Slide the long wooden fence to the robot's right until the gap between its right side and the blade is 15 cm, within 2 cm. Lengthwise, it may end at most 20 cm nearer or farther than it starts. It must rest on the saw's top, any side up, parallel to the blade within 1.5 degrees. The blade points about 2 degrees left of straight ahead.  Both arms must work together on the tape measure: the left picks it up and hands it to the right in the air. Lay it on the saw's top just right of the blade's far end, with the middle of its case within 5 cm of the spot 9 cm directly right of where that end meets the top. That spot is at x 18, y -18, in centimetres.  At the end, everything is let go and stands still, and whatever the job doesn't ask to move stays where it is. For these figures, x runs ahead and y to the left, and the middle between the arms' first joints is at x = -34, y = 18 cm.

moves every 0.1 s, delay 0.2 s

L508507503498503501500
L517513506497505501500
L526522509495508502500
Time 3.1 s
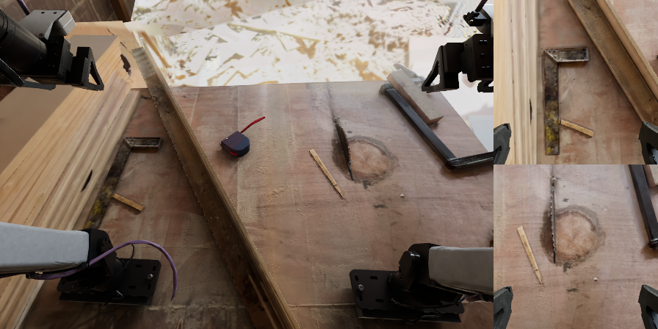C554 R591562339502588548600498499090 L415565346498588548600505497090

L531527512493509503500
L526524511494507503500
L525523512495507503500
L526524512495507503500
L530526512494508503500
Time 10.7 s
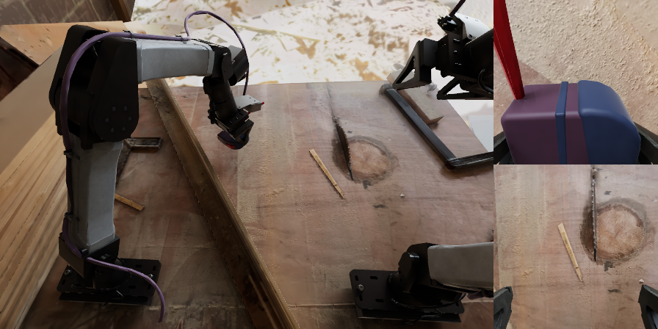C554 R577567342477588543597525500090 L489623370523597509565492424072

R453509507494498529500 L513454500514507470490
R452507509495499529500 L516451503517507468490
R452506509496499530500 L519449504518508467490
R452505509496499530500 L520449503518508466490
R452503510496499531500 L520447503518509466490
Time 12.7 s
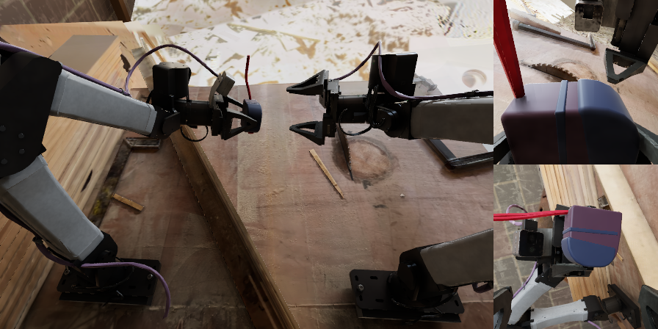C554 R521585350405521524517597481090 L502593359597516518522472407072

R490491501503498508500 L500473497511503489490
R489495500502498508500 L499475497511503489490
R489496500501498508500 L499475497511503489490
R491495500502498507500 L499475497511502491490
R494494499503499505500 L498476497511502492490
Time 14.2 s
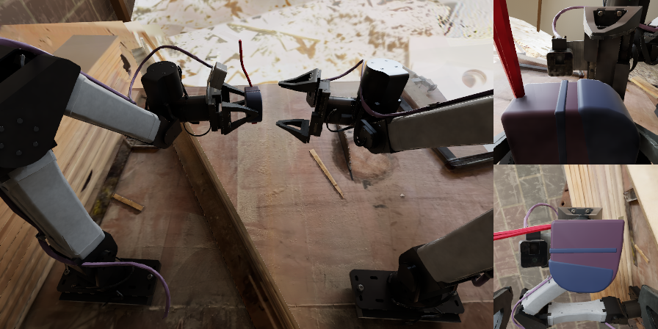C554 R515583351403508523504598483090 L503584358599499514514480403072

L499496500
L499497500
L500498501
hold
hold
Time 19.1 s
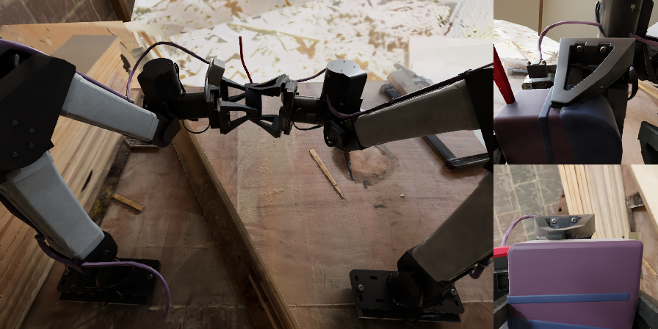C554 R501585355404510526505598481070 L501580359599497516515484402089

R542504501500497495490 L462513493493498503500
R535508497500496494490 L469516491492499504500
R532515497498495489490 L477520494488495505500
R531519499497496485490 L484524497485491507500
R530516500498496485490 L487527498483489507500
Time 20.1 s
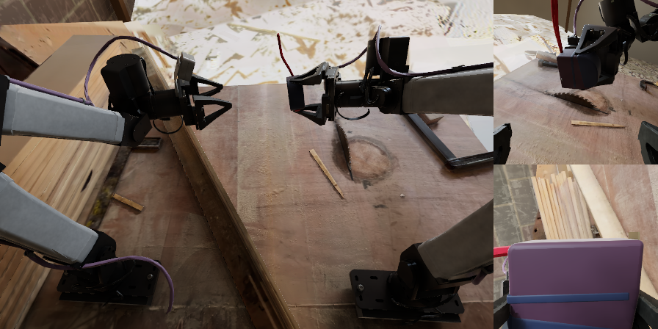C554 R529587366413536534531593481070 L485580362593505537538480410089

R527532500492499484490 L484534505481484508500
R531533502491499483490 L483535504481482508500
R532534503491499482490 L483537505479481509500
R526528502492499485490 L485536503481484508500
R530529502492500484490 L483536503480483508500
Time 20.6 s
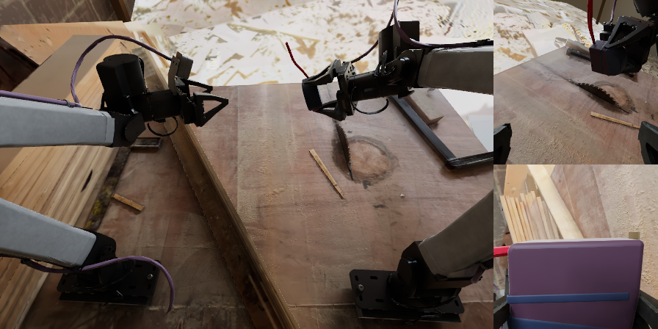C554 R540592370423554535548584476070 L479583365583515553555475421089

R532530502491500483490 L484536503480482508500
R527527503492500486490 L487532501481484507500
R531528504492500484490 L486530502482483507495
R533530503491501483490 L484530504481481508495
R527526503492500486490 L486526503483484507500
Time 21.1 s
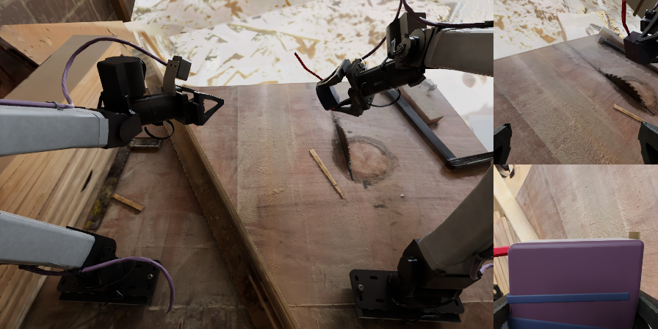C554 R553598376441571537566570471070 L473589368568530567573470439086

R531528504492501485490 L485524504484483507495
R533529504491501483490 L483524504484481507495
R528527503491501486490 L485523502485484506500
R531528504491502484490 L484523502484482507495
R534530504490502483490 L482523503484481507495
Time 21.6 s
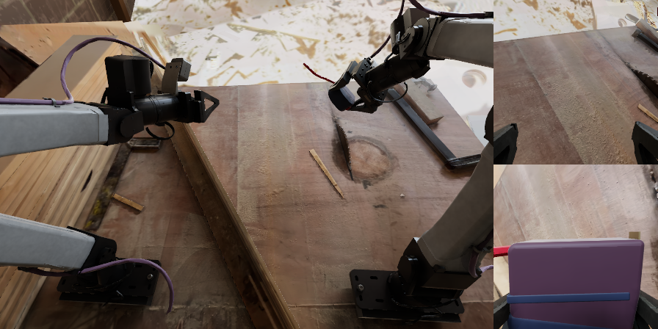C554 R564602381458582538577555466070 L468593371553542574585470456080

R529527503491501486490 L485522501485483506500
R533528504491502485490 L483526501484482507494
R536530503490503483490 L481530501482480508494
R530527502491502486490 L484530500483483508500
R533529504491502484490 L482532500483482508495
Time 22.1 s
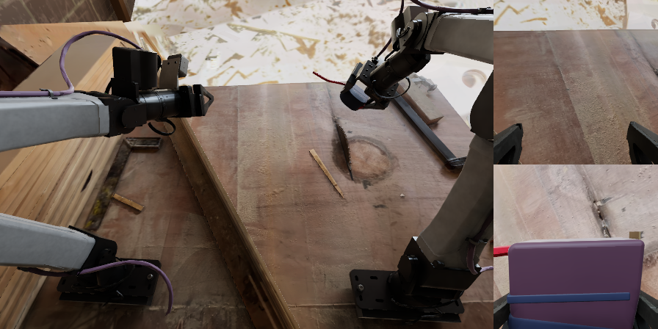C554 R576607386478590537585536461070 L464594373536551578593472476070

R536530504490503482490 L480534499482480509495
R531527503491502485490 L482533498483483508500
R533532503491503484490 L482532498483482508495
R535536502490503484490 L480533497483481509495
R533535503491503485490 L482532497484483508500
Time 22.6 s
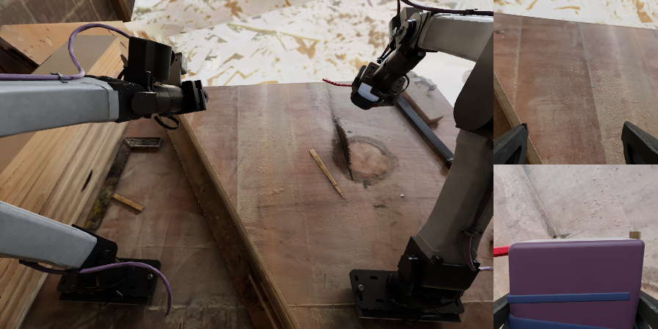C554 R588612392501594534588515455070 L458597376515561577597477499062

R528543502492502487490 L480535496483481509495
R523547499493501490490 L478537495482480510495
R517543499494501492490 L481535494483482509500
R512546495494500495490 L479538494483481510495
R508546492494500497490 L477538493483480510495
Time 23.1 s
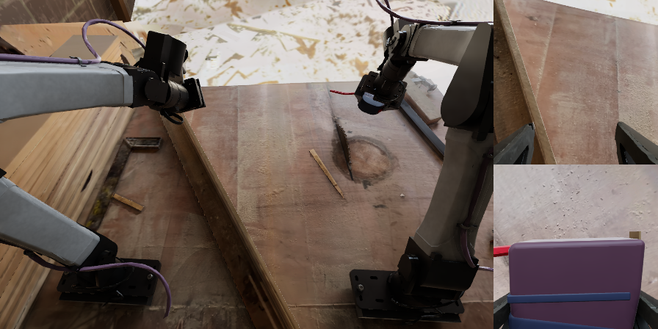C554 R596620395515594532588502452070 L455601379498569572597484518056

R505541491494500499490 L479537492484482509500
R504538492494500499490 L480535490485484509500
R503534492494500500490 L482532488486486509500
R503534491494499500490 L483529488486487509500
R502532489493499500490 L485527487487489508500
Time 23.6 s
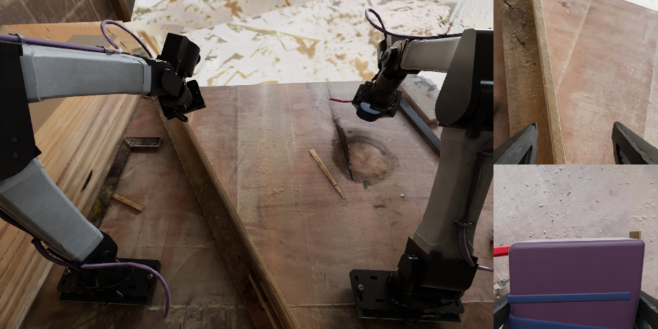C554 R598627396518593532588500452070 L450608381482575563593491536052

R502533488493499500490 L486526486488490507500
R502533487493500501490 L486526486488491507500
R502533487493500501490 L486526486488491507500
R502532487492500501490 L487524486489493507500
R502531487492500501490 L488521485490495507500
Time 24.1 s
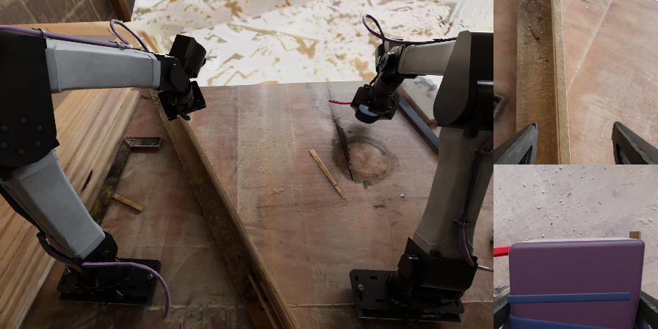C554 R598630396518593533588500452070 L448610382475578558589496545052

R502529487493500501520 L489519485490496506500
R502527487493500501520 L490519485491497506500
R502526487493500501519 L491519486491497506500
R501527484492500501500 L490519486491497506500
R501528482491500501500 L492517486492497505500
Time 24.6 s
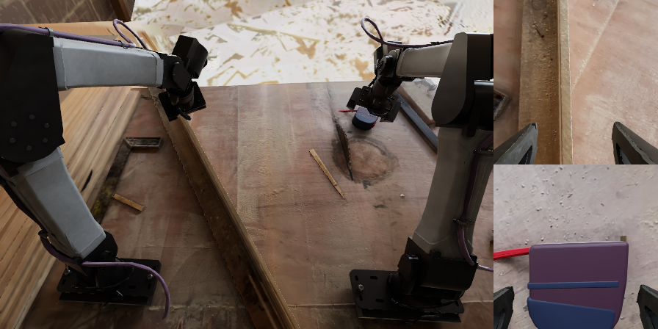C554 R598631398518592534588501452088 L447612381471579555588499548052

R501528481490500501500 L494511489494498504500
R501526483491499501500 L497505493497499502500
R500521486492499501500 L499503496
R499513489494499501500 L500502498
R498505494497499501500 L500502499
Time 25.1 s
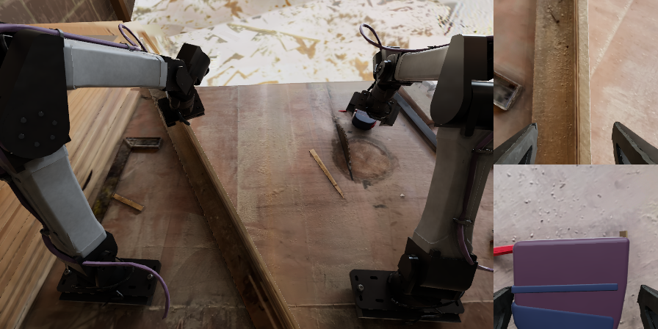C554 R599637394518594528588498452088 L445615378467581549587505550052

R498500498
hold
R499498500
R499498501
R499498501
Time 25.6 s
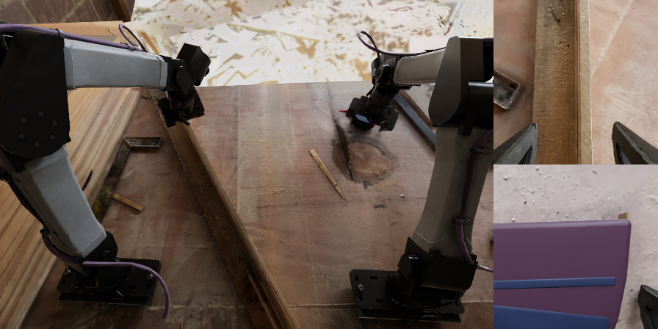C554 R598638393517595526588497453088 L445615378467581549587505550052

R499498501
R499498501
R500498501
R500498501
R500498501
R500498501
R500498501
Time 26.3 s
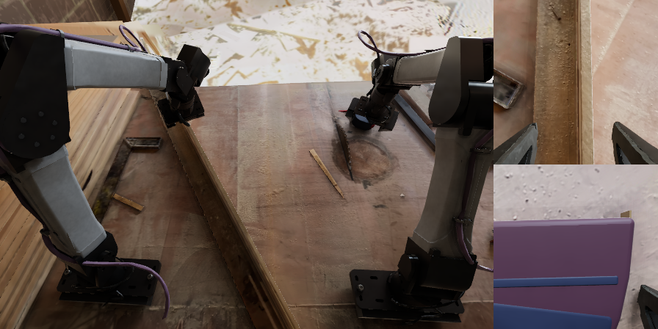C554 R598639393517595526588498453088 L445615377467581549587505550052

R500498501
R500498501
R500498501
R500498501
R500498501
R499497502
R497495503
R495485499
R493476496
R492457495
R493440494
R480433488502498499500
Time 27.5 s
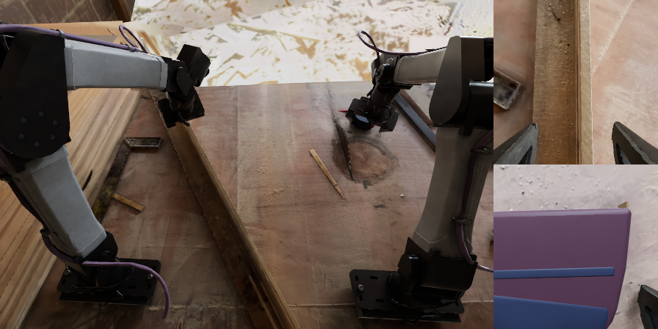C554 R598634391517596524588497453088 L445615378467581549587505550052

R468432483502494499500
R459446477500492499500
R459461474499491499500
R463476471497492499500
R476489476496495499500
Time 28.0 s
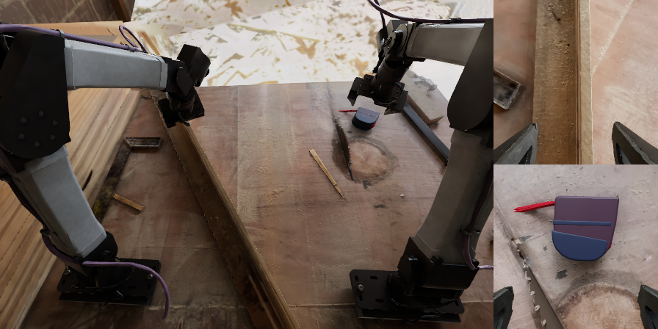C554 R586612385514594530592498461088 L445615378467581549587505550052

R475488478497494499500
R472484478499493499500
R465480475500491499500
R471481482501493500500
R472484482501493500500
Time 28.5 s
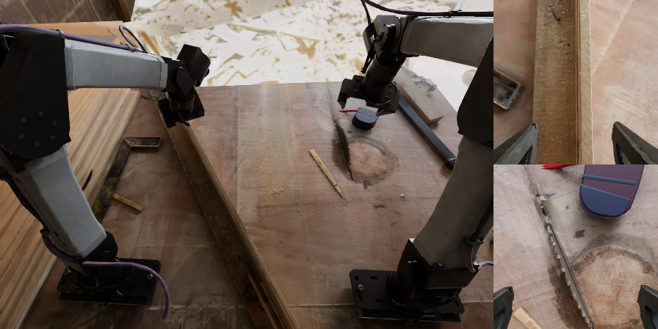C554 R576609377512596527595497469088 L445615378467581549587505550052

R471489479499493500500
R465491473498492499500
R470490479499493500500
R470491479500493500495
R471493478500494500495
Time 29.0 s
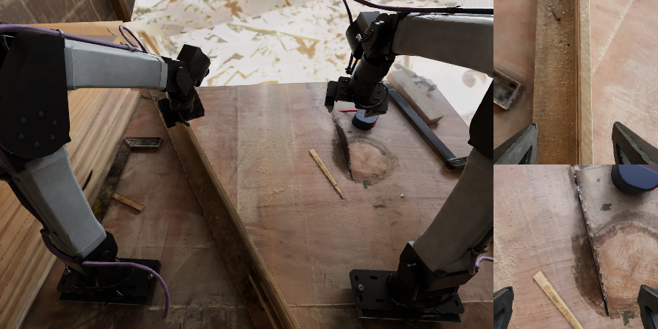C554 R562604369508596528598497483088 L445615378467581549587505550052

R465495474500493500500
R471495480500494500500
R472495480501494500494
R472497479500494500494
R466498475500493499500
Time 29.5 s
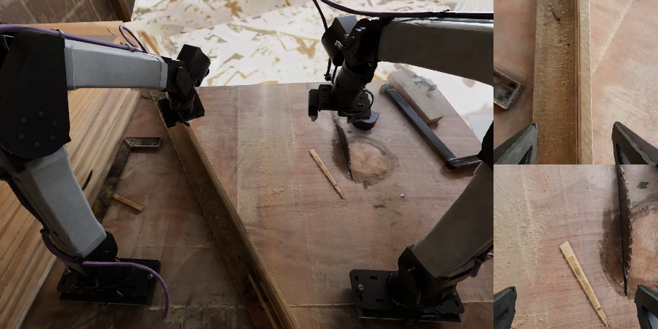C554 R552604362505596527600497493082 L445615378467581549587505550052

R471496481501495500500
R473497481501495500495
R473497479501495499495
R468498476501493499500
R473497480501495499500
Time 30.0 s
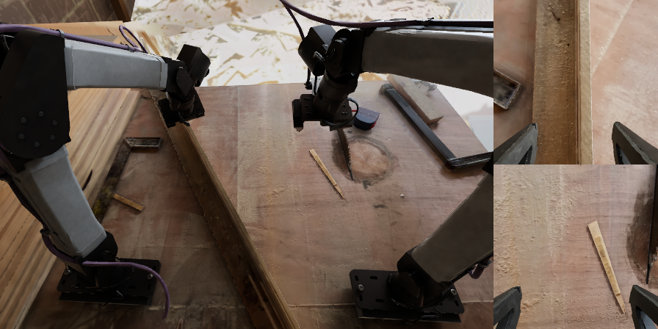C554 R540604354502596527600497503075 L445615378467581549587505550052

R475497481501495499494
R474497480501495499494
R469498476500494499500
R475498480500495499500
R475498480500495499494
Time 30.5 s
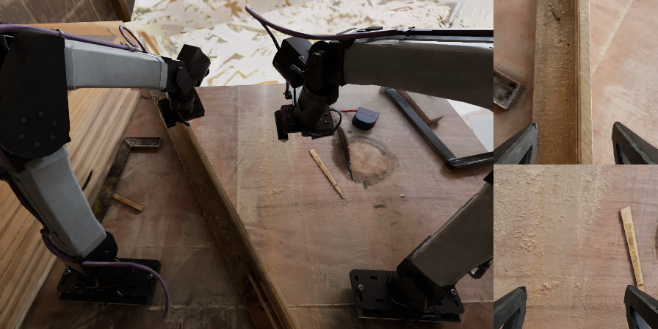C554 R525604344498597526598497517069 L445615378467581549587505550052

R473498480501495499494
R467499478501494500500
R472499483501495500500
R473501485500496499494
R470502484500495499494
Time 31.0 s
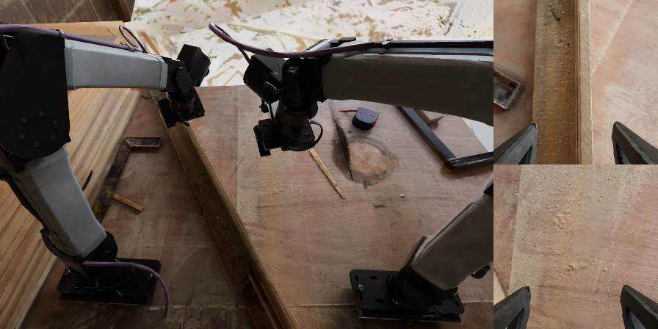C554 R515604336495597525596497527064 L445615378467581549587505550052

R464505481500493499500
R471505483500494499500
R471507485500495499494
R469509485500495499494
R463512482500494500500
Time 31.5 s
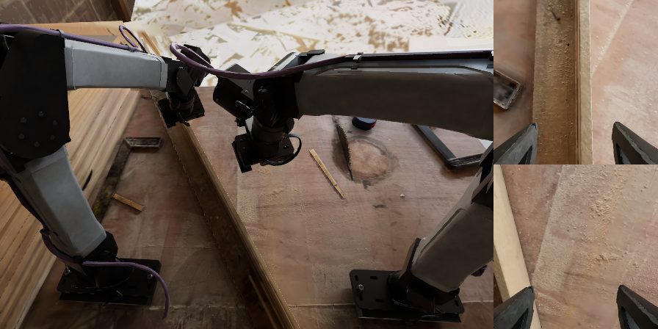C554 R505606328493597523593497537056 L445615378467581549587505550052

R470510484501495500500
R473510487501496501500
R475509491502497501500
R474510492501497501500
R475510492501497501500
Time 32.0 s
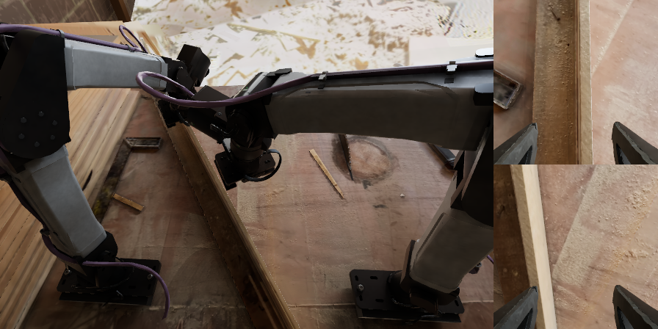C554 R496610322493597521589497545053 L445615378467581549587505550052

R479507495
R482505496502499502500
R483504497
R483505497501499501500
R484506497
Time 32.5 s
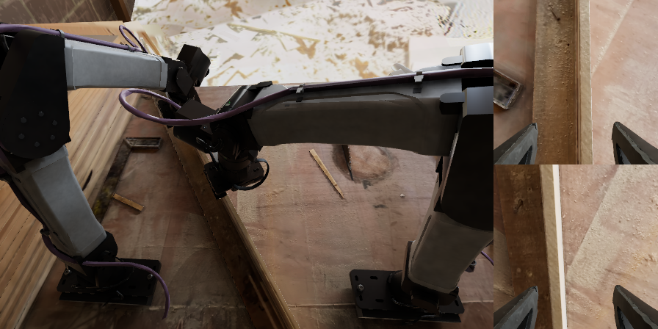C554 R490613318492597521587497548053 L445615378467581549587505550052

R485506497501499501500
R486506496
R488504497
R490504498
R491503500
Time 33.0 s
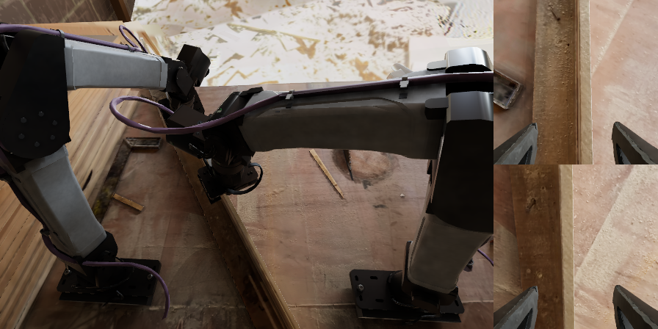C554 R488614317491597521586497550053 L445615378467581549587505550052

R492503500
R492503500
R493502500
R495500501
R498499501
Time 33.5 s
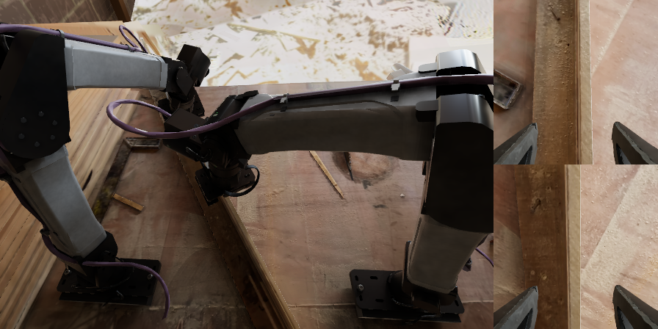C554 R486615317491597521587498550053 L445615378467581549587505550052

hold
hold
hold
R501508500 L504506502
R502515500 L508513504
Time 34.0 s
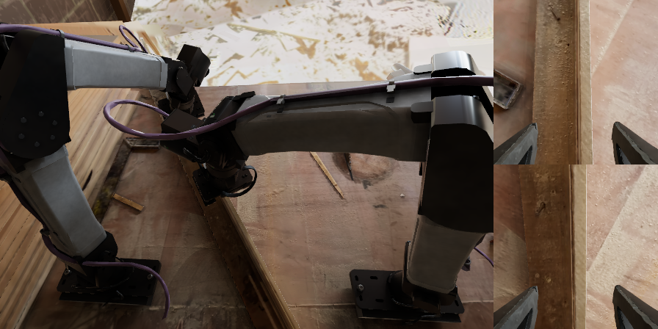C554 R485615317490597521587498549053 L445615378467581549587505550052

R503526500 L508523504
R505534499 L507528505
R504533500499499498491 L505526504502500499493
R502528501500499499491 L503522505503499499493
R501520501500499500490 L504513506503499499491
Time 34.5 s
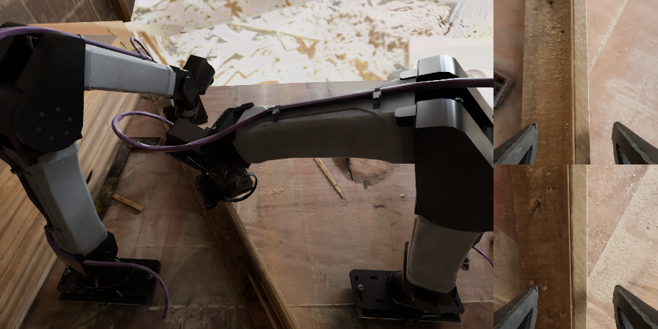C554 R486623317491597521587497549047 L446625377467582547587508549047

R502515501500500500495 L504508506504499499495
R503511500500500500485 L504503505503499499485
R504508500500499499488 L503501503503500499488
R505507499499499499493 L502500503502500499493
R505506499 L502500502
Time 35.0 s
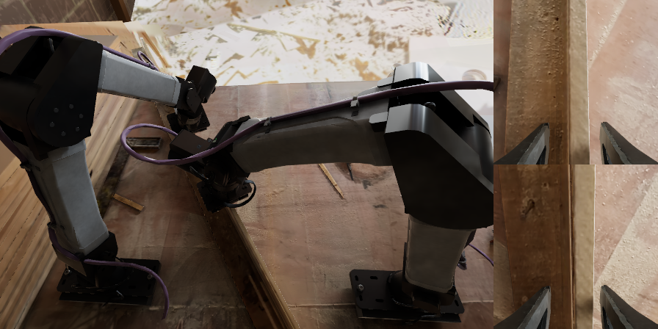C554 R485626317489597522587498549029 L447628378467581548587506549029

R506506499 L502499502
R507507499 L502500502
R506505498499499498471 L502500501501500500472
R503503499499499499471 L501500501501500500472
R500501499500499500489 L501500500500500500489
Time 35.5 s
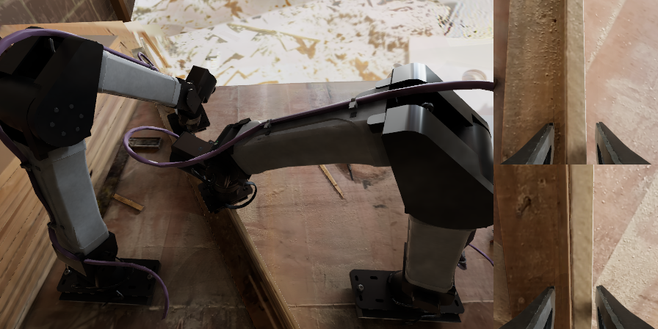C554 R486628317491597523587497549011 L447628379468581549587505549011

R499501499499499500489 L501500500500499500489
R499501499499499500489 L501500500500500500489
R502494499501499497490 L504494500502500497490
R504487498502500495490 L507487500503501494490
R507487498502501495490 L513487500503502494490
R510487497503502496490 L519488499503503495490
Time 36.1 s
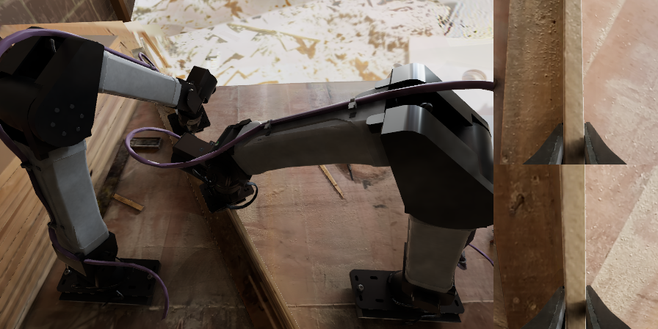C554 R486628317491597522587497549012 L447628379467581549587505549011

R515488495502504496490 L528488499502504495490
R520488493502505496490 L537488499502506495490
R526488490502507496490 L549488498502508495490
R531489489502509496490 L558488499503510495490
R534488490503510497490 L564488500503511495490
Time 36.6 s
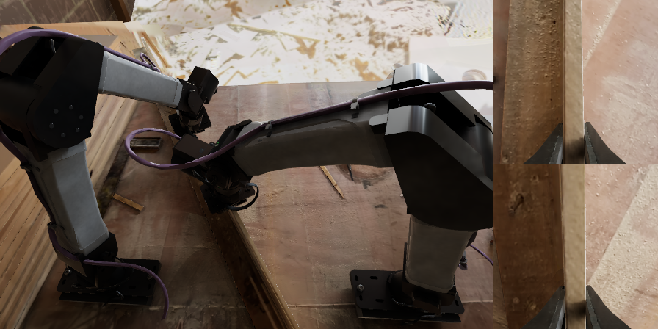C554 R488628315492597522588496548012 L450628377468581550587506548011

R534488490503511497490 L567488501503512494490
R534488491503512498490 L569488501502513494490
R532488491503512498490 L569488501502513494490
R532488491503512499490 L569488500501513494490
R531487491503512499490 L568488500501513494490
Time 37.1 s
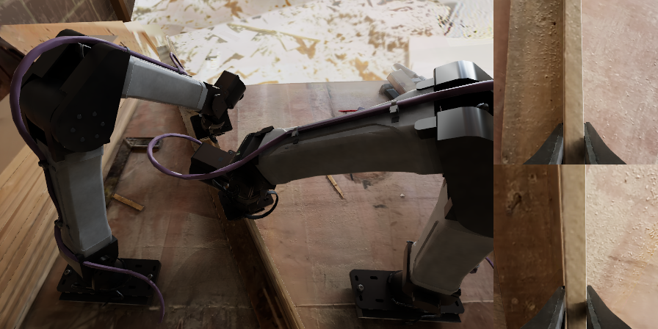C554 R501628311497597522592494538013 L469628377473580553592506538011

R530487491503512499490 L568489499501513494490
R529487491503512500490 L567489498501513493490
R529487492503512500490 L566489497501513494490
R529487492503512500490 L566489497501513494490
R530487492503512500490 L566489497501513494490
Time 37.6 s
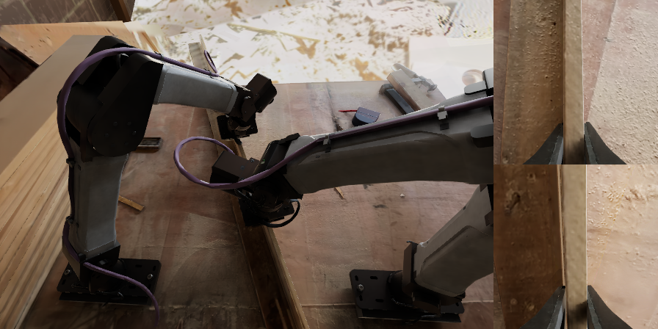C554 R511628307501597522596493528013 L486628376478580556596506528011

R530487493503512500490 L566490496500513493490
R530487493503512500490 L566490495500513494490
R530487493503511500490 L564490495500512494490
R522487496503509500490 L550490497500510494490
R520487497503508500490 L546491497500509494490
